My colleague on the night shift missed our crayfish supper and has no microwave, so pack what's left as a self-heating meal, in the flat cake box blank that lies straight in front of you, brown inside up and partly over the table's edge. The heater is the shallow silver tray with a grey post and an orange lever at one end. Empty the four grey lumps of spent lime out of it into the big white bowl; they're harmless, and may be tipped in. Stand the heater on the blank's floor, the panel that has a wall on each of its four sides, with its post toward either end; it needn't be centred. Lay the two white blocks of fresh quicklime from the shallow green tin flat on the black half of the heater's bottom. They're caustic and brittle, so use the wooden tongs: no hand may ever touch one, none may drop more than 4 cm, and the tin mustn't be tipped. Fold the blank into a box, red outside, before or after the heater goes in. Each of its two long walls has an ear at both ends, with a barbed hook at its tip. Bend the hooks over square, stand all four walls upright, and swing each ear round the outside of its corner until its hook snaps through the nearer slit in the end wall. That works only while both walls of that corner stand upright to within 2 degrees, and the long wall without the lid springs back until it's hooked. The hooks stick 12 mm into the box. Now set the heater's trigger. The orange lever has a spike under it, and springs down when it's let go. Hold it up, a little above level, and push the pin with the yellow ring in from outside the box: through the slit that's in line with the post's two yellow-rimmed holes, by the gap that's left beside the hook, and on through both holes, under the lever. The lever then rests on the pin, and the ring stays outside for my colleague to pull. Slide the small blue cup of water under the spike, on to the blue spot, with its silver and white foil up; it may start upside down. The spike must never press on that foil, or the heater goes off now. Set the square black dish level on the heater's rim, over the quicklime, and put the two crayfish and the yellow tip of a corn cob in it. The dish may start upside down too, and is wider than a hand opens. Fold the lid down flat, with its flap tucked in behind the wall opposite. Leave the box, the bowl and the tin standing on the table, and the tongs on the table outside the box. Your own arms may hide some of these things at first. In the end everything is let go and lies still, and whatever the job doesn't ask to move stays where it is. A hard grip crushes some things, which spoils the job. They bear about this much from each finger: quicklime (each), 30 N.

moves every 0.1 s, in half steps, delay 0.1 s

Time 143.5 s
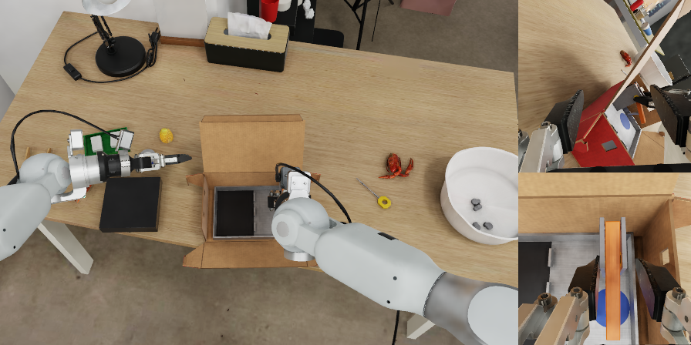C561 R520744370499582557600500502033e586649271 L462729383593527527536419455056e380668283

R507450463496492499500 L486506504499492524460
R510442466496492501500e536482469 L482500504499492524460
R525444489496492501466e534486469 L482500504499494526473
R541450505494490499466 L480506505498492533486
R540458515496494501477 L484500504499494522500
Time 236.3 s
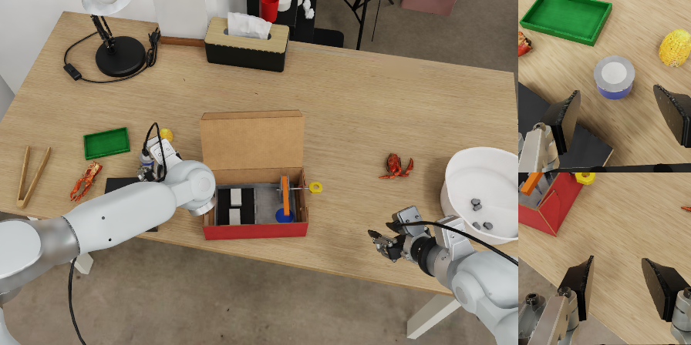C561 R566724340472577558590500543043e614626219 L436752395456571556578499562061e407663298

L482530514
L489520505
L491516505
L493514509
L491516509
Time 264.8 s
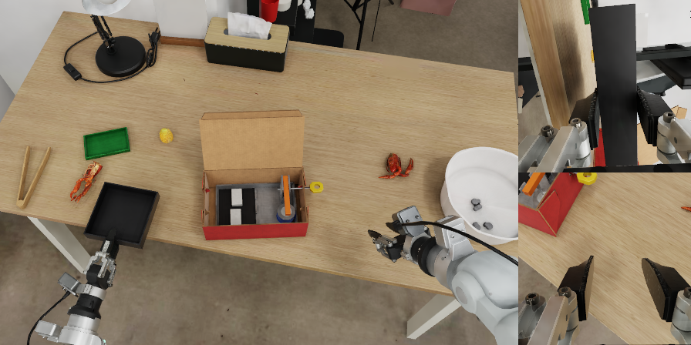C561 R566724340472577558590500543043e614626219 L422750346521500598500400500028e367717198

L496526501
L498522500
L500514500
L500512500
L502514500
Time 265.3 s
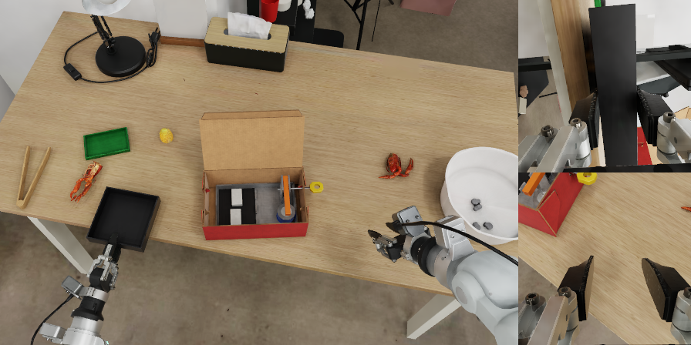C561 R566724340472577558590500543043e614626219 L422755346520500598500400500028e369720198

L500518498
L500518498
L500510500
L500506500
hold
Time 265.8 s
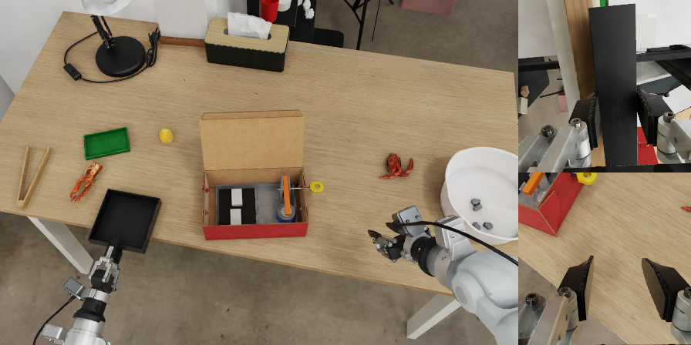C561 R566724340472577558590500543043e614626219 L422758346520500598500400500028e370721198

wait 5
L500500500502500500528
L500500500502500500528
L500502500500500500524
L502502500500500500508
hold
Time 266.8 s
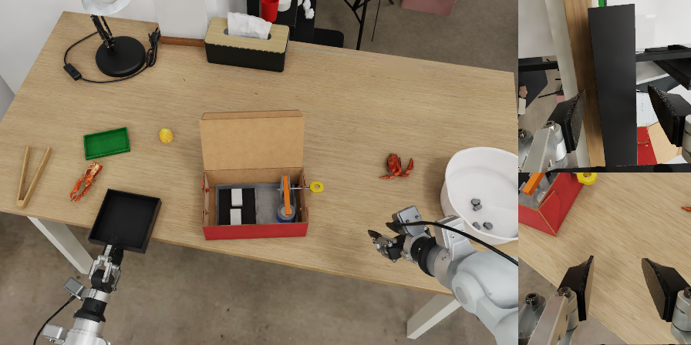C561 R566724340472577558590500543043e614626219 L422758346520499598499400499053e370721198

hold
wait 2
L494500470
L486500441
L489504443
L492504457493506511500
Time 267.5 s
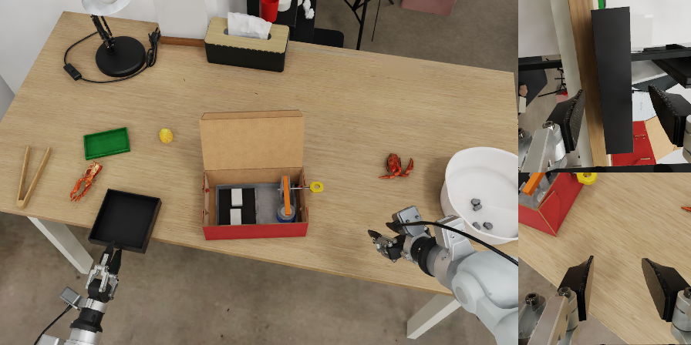C561 R566724340472577558590500543043e614626219 L421758340520499598499400499054e368717195

L493500461491514521500
L491492465488518530500
L496490466486518530500e448406505
L501476478488520530471e452402516
L504472487488520530471
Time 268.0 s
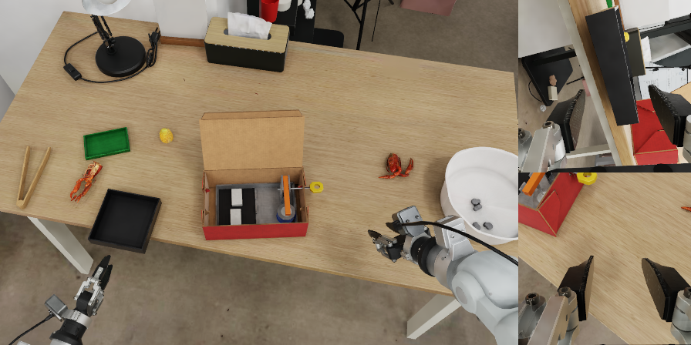C561 R566724340472577558590500543043e614626219 L418757331531514594521402508050e358699194

L510468501488520532479
L517472506486520532494
L524474511486520532500
L526474515488520532500
L526476515490520530500
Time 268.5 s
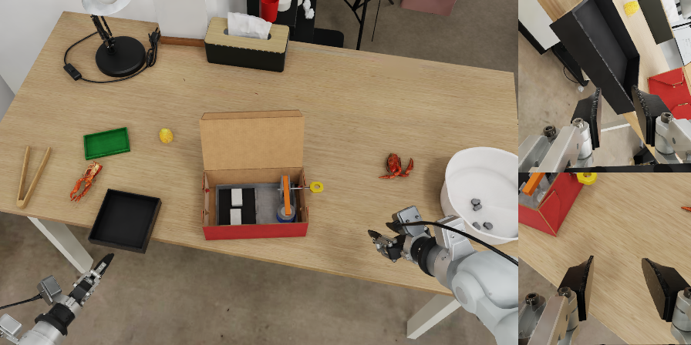C561 R566724340472577558590500543043e614626219 L421752332539536585549414513026e349677204

L524476517490520530500
L525478519488520530500
L527474521488520530500
L527476521490520532500
L527474523492520531500
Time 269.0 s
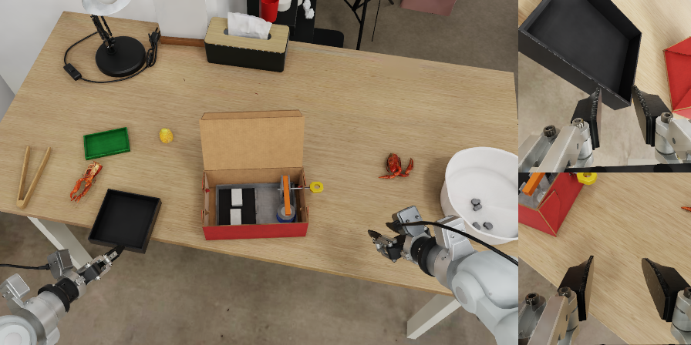C561 R566724340472577558590500543043e614626219 L426749335540557572573433513026e348671212

L529476522490520530500
L527478523488520530500
L525478525490520532500
L523480525490518532500
L523482525490518532500
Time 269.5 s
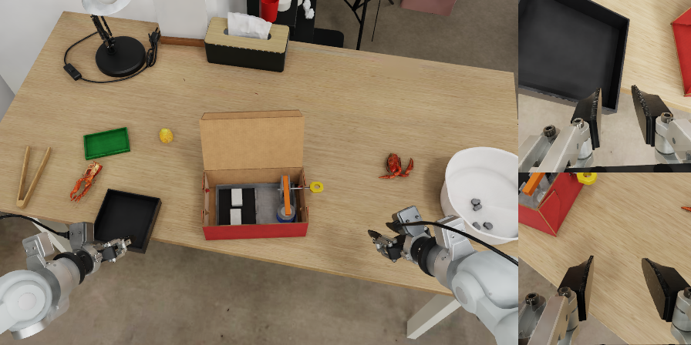C561 R566724340472577558590500543043e614626219 L432745340533575558590457505026e350662231

L523482525490520532500
L522486527488520532500
L522490527488518532500
L516500528488518532500
L511510523490518530500
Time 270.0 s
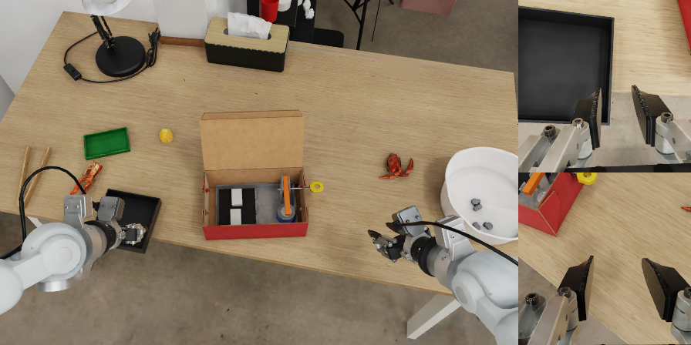C561 R566724340472577558590500543043e614626219 L437743345518588544598484492026e359648253

L504510518494510519500
L503514508495506509500e530470528
L501518504497504506500e525474521
L497516506497502506500
L499514506497502504500
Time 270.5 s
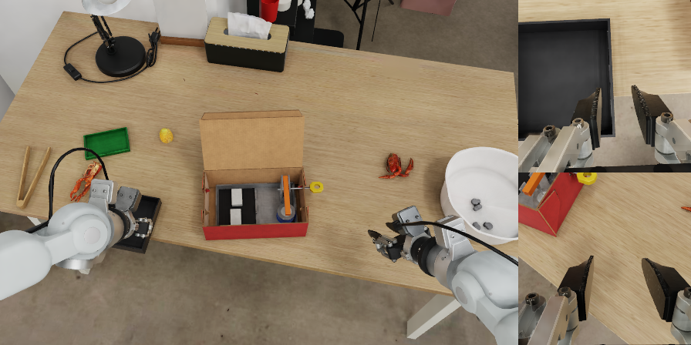C561 R566724340472577558590500543043e614626219 L438746348510592538599496484026e368639264

L501516504497504504500
L502518502497504504500
L502516502e522482517
L500510500e515482510
hold
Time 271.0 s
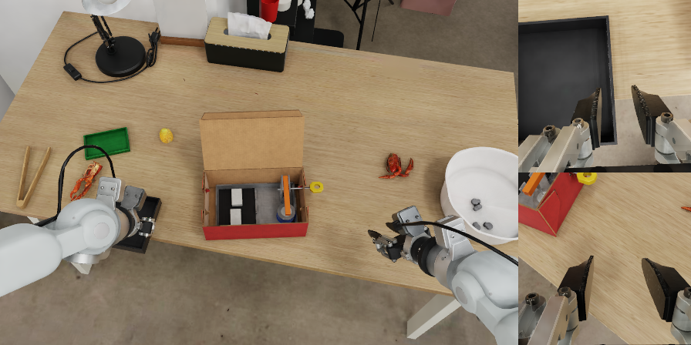C561 R566724340472577558590500543043e614626219 L438749349508593536598499482026e372637268

hold
hold
hold
L503516506
L501530510500502502500
L499538508
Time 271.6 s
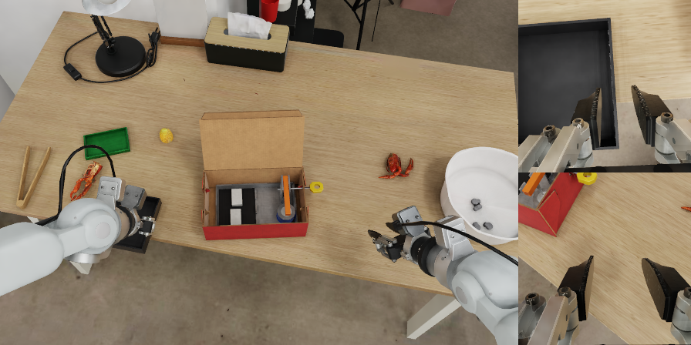C561 R566724340472577558590500543043e614626219 L438750350508593537598499482026e373636269

L500526502
L500520502
L501518504e516492512
L501520506e518492514
L499518504
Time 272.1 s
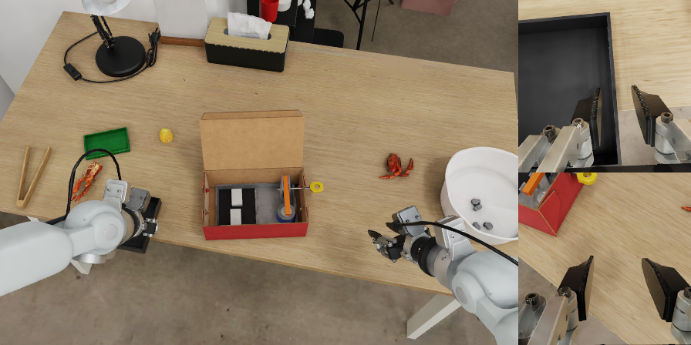C561 R566724340472577558590500543043e614626219 L439756352508593536598499481026e376637272

L501516506
L500518502
L500516502
L500510500500500500474
L500506500500500500474
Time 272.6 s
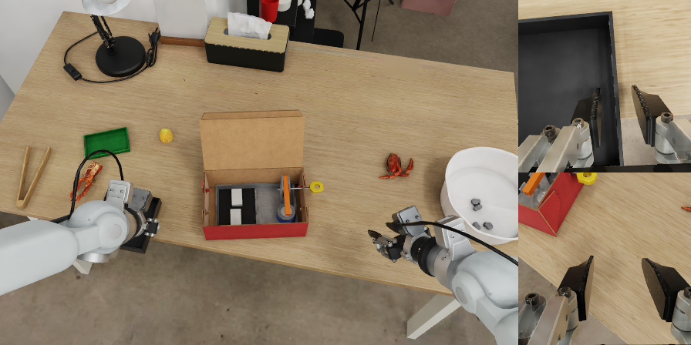C561 R566724340472577558590500543043e614626219 L439759353507593537598500482021e378637274

L500504498500500500484
L500504498
L500504498
L500504498
L500504498
L499504496
L499504496
L500504498
hold
L500502498
L499504496
L499504496
L510464499
L522424501
L558404515
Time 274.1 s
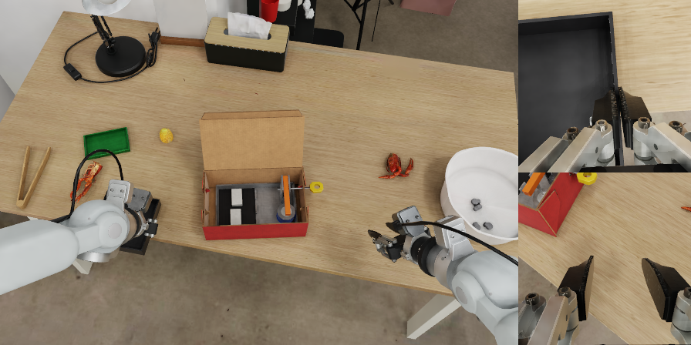C561 R566724340472577558590500543043e614626219 L439756352507593535598500482003e379636275

L584408524
L597422520502500500498
L596424524502494500498
L586438523504492499498
L574450523504494501498
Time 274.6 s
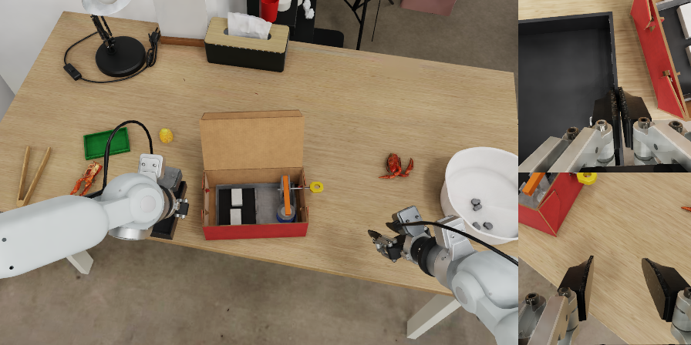C561 R566724340472577558590500543043e614626219 L460738355506593535599499485003e390627279

L565460518502494502498e538508527
L546470514e513524521
L552480509502494498498
L562482510500492498498
L578474514502494498498e528568545
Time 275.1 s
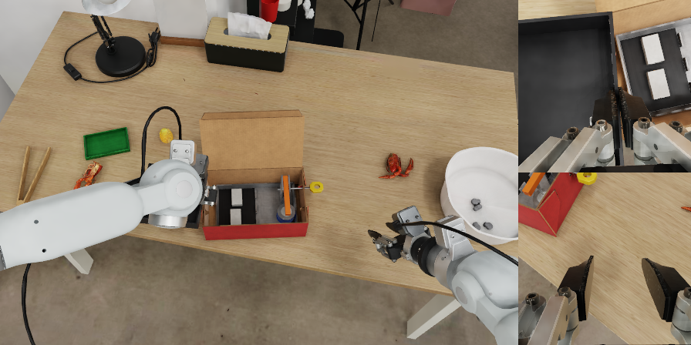C561 R566724340472577558590500543043e614626219 L473730359503593537600500491003e398629285

L554484509
L558492509500496498498
L562492512500492500498e547542534
L582492512500494498498e559548537
L554496509
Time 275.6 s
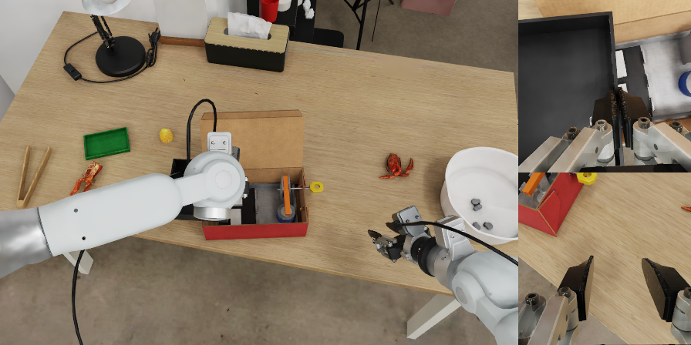C561 R566724340472577558590500543043e614626219 L489728361501593537600500496003e407641294

L552498511502494498498
L554500513502492500498e553536521
L566502508500494500498e560546525
L553504507
L535512508500496498498
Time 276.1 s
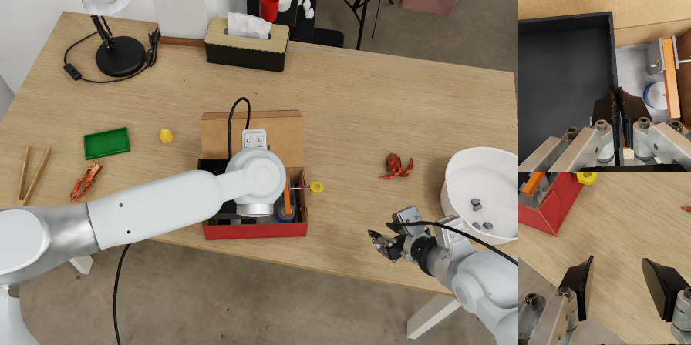C561 R566724340472577558590500543043e614626219 L503728363500593538600500501003e419649299

L519518508500496500498e521538509
L513522504e515544508
L516520500500498498498
L512514500
L510510501500498500498
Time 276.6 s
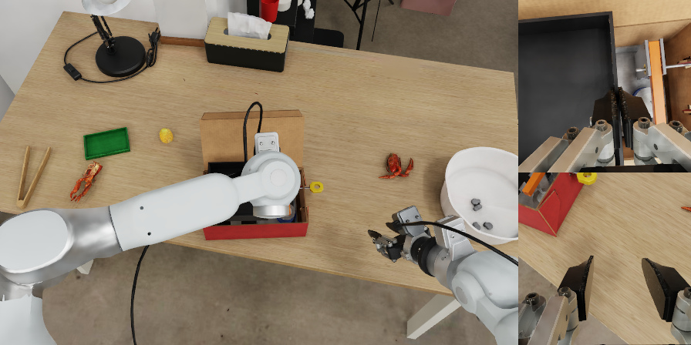C561 R566724340472577558590500543043e614626219 L507733364499593538600499504003e425656301

L508510501e510524503
L508510503e510528503
L510512501500498500498
L506504499
hold
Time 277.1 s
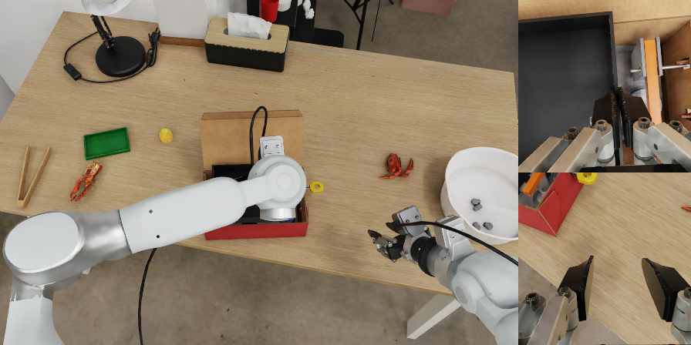C561 R566724340472577558590500543043e614626219 L510736365498593538600500505003e427660302

hold
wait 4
L500526502
L500550502
L500550498
L500542498
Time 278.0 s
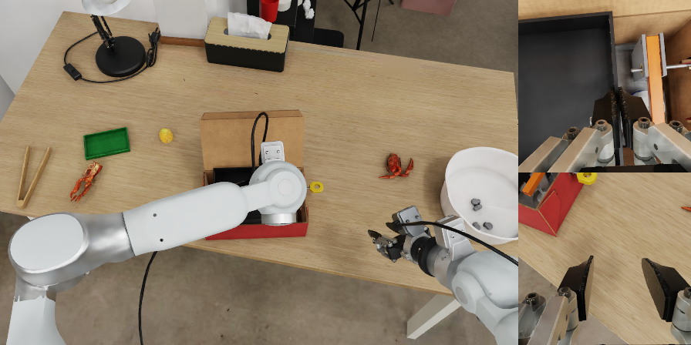C561 R566724340472577558590500543043e614626219 L509741365498592538600500505003e427663302

L502536500
L500534498
L502528498
L502524500
L502524498
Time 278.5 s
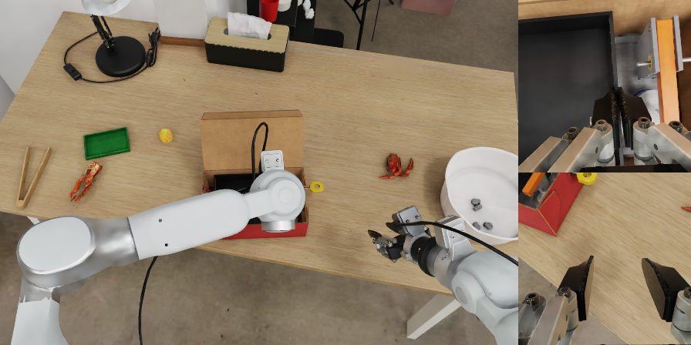C561 R566724340472577558590500543043e614626219 L510749365498592538600500505003e428666302

L500522500
L502516500
L500516500
L502518500
L502518500
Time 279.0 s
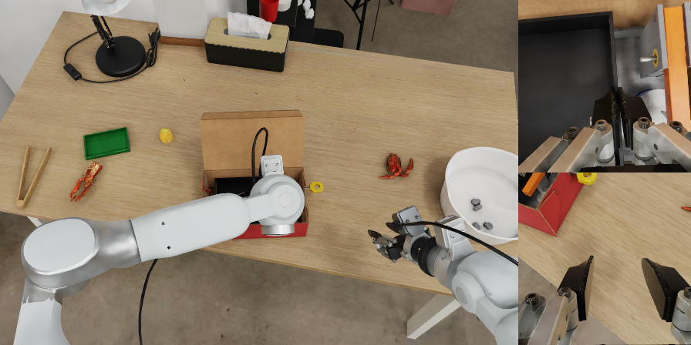C561 R566724340472577558590500543043e614626219 L510753365498592538600500505003e428668302

L502512498
L502506500
hold
hold
L500504498
L500504498
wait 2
R513510526498508498500 L500504498498500498514
R529518551496514499500 L500502498498500498510
R534520564496516499500 L498500500500500500507
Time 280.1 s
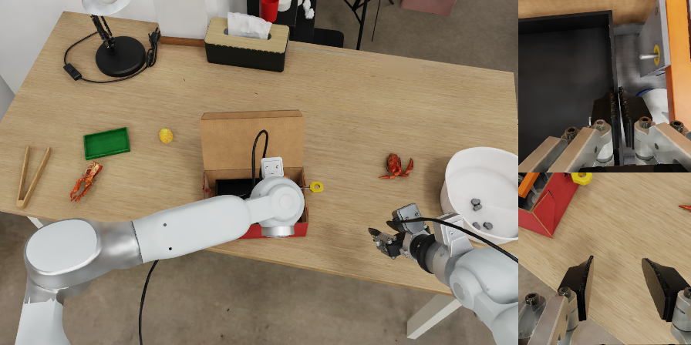C561 R567726343474578558591501540043e613625223 L510755365499593538600499505007e428669302

R539522566498516498506 L500474502
R537522566498516496506 L500452502
R536522564496518499505 L502436504
R535520566496516499500 L484438504500504500500
R539522566496516499500 L468444504498508500500
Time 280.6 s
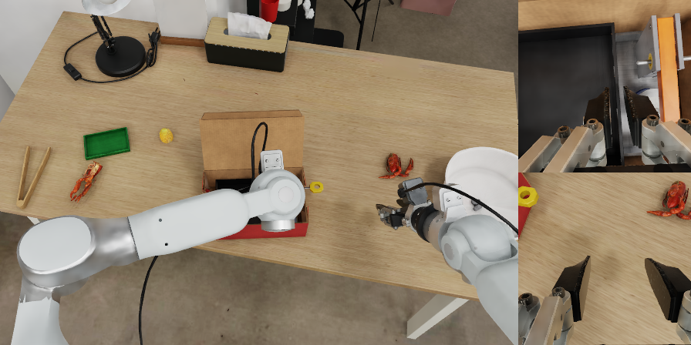C561 R575731359483580558596501527049e607626237 L509747365498593537600500505012e427665302

R537520566496518499500e479524555 L459446507498508500500
R536520564496518497500 L448462507500508498500
R534520562498516498500 L438476506500508498500
R534522562498516498500 L426484505498508500500
R525516541498510498500 L456486504498506500500
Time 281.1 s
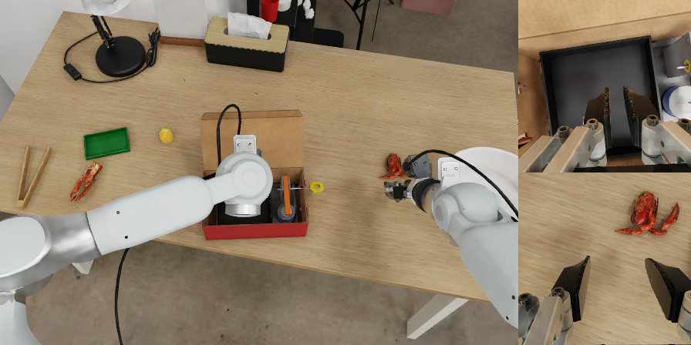C561 R583737374492582556599501512049e601631251 L496739366501593536600500498012e414661299

R521514542498510498500 L456488504500506500538
R527520551496514499500 L446490501498510500538
R530526561496516499500 L424488508498508500528
R523516541498510498500 L454490506500506500510
R518522532500508498500 L456490504500506500500
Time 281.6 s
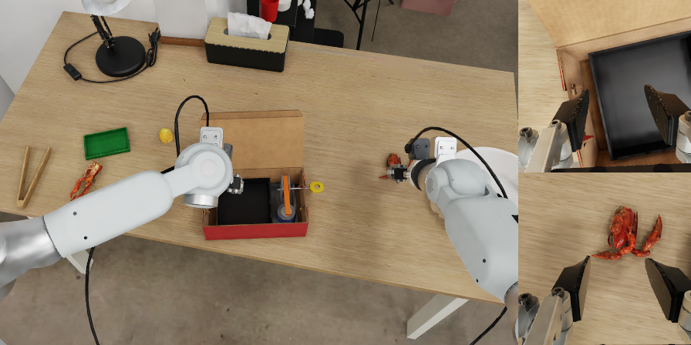C561 R589742386499584554600500502049e593638262 L481737368502594534600500492048e401659295

R510534533500508500500 L446490501498510500500e455476476
R504546534498508500500 L422488508498508500500e446472469
R507530521e471522528 L450490506
R505508509e480502515 L452492504500504500500
R510498503 L444492503498510500500
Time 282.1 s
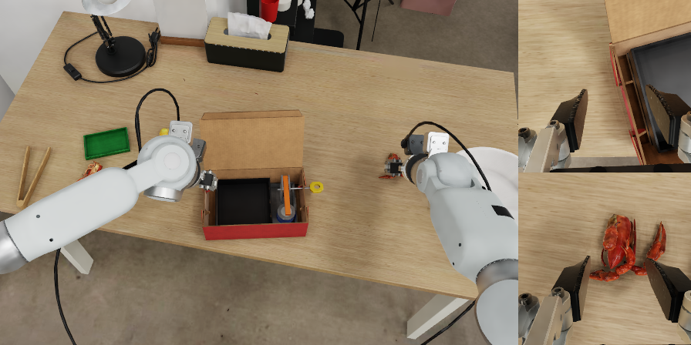C561 R590749392502585553600500497049e588645269 L468735368504594532599501485049e392654290

R506496503 L422490508498508500500
R502498502 L443488509
L437488510501504504500
L436494504498508502500
Re487490506 L407488512501506506500
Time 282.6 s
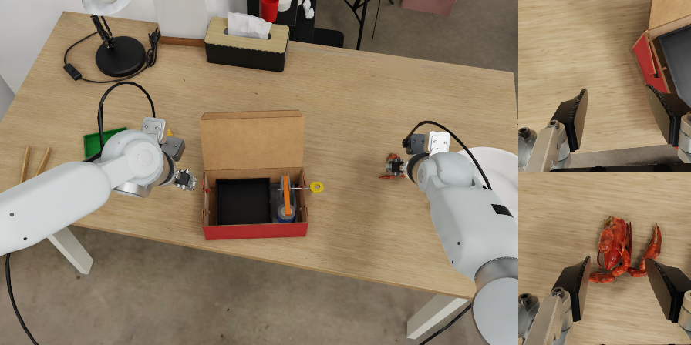C561 R591749392502585553600499497049e587644270 L456735368509595530597498478049e389637283

Re485490506 L435490510
L437492508501504504500e526442481
L438494504498508502500e534440482
L411492511499506504500
L441494510
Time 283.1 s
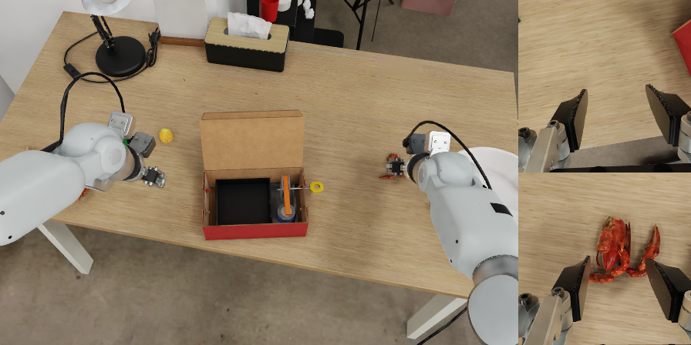C561 R591749392502585553600499497049e585643270 L440734370509596528596500471049e395619278

L444496505500504502500
Re485492506 L442496503498508500500e507482491
Re485492506 L420498506498506500500e505484491
L443496509
L446498507500504502500
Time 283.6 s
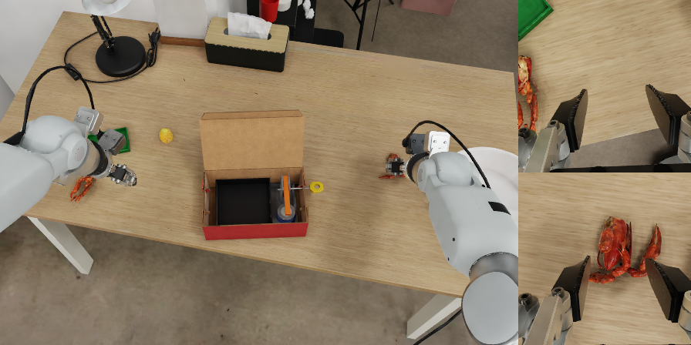C561 R591749392502585553600499497049e584642271 L424734371509596526594500466049e396616275

L440500506498508500500e504496499
L422502508498506500500e508496503
L442500507
L448504507500504500500
L444510503498508500500e509506511
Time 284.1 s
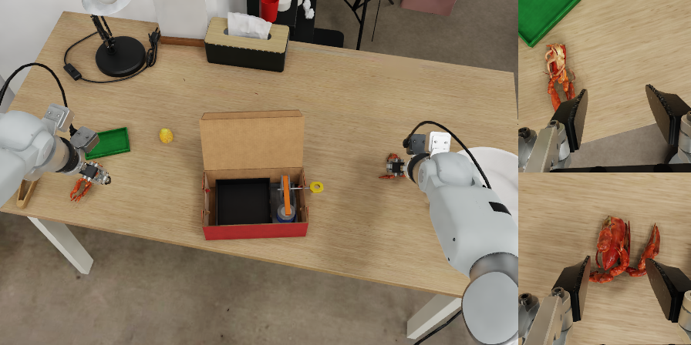C561 R591749392502585553600499496049e584642271 L410734372510596525592500460049e396616275

L420516504498506500500e514508514
L446510503
L444512505498504502500
L448516505498508500500e506520517
L436520506500506502500e507522519
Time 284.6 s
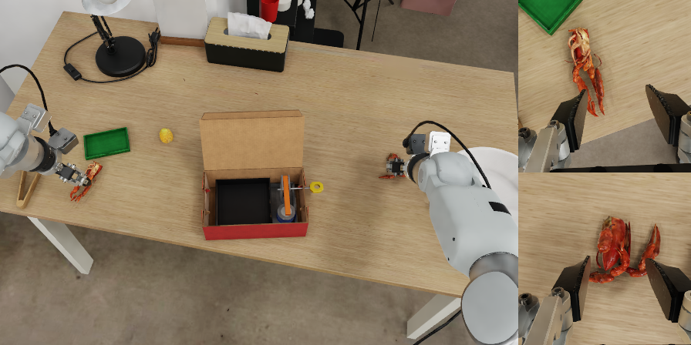C561 R591749392502585553600499496049e583642271 L397738373512597522589499454049e397618278

L446518503498504502500
Re490496503 L470520506498504500500
Re490496503 L487524510
L495526507
L499522506500502500500e516512516
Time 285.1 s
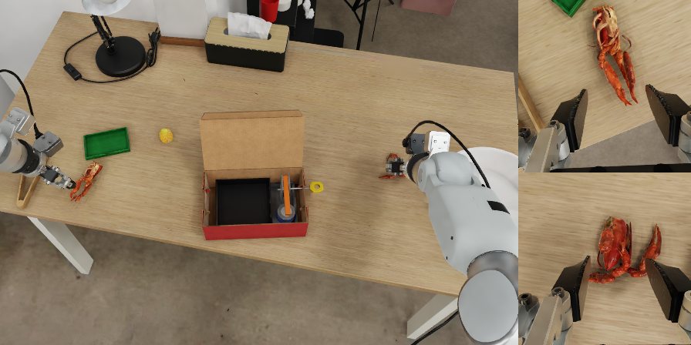C561 R591749392502585553600499497049e583641271 L388743374512597521587500451049e398624282

L499516504e518510516
L496516502
L496514502
L499514504500502500500
L501512504
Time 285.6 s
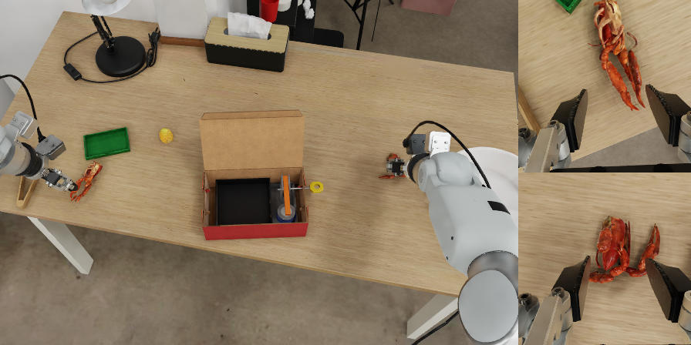C561 R591749392502585553600499496049e583641271 L387747375512597520586500450049e400627285

L502506504
Le509502505
hold
hold
hold
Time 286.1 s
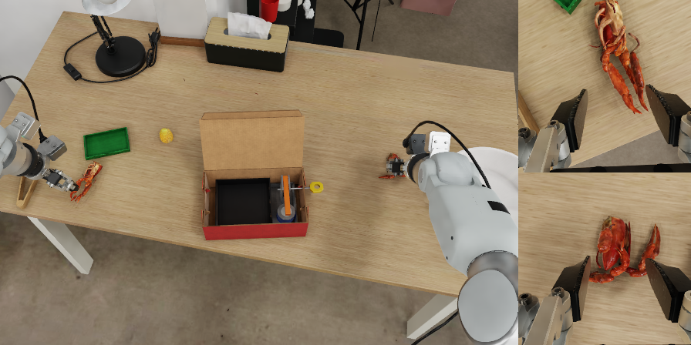C561 R591749392502585553600499496049e582641272 L387749375512597521586500449049e401628286

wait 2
R502514512
R501526520
R503532520
R502520512
R501514510
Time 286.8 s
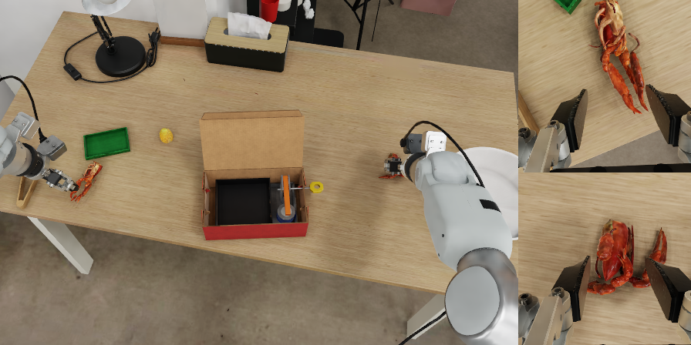C561 R591753395502585553600499497049e580646274 L387749375512597521586500449049e401628286

R499514510
R499516510
R501514510
R501512510
R499512508
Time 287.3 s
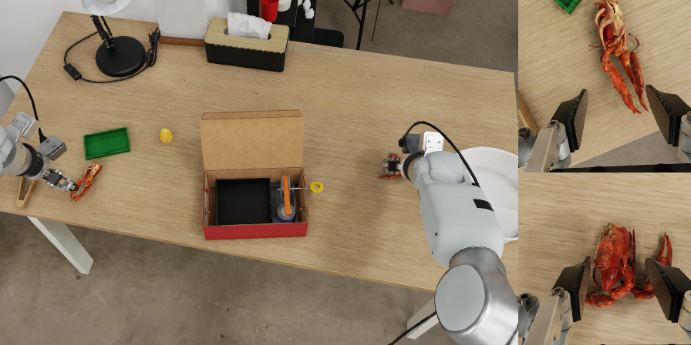C561 R591757398503585553600499497049e579650276 L387749375512597521586500449049e401628286

R499512508
R501508504500502500460
R500502502500502500460
R500500500500500500461
R498500500500500500465
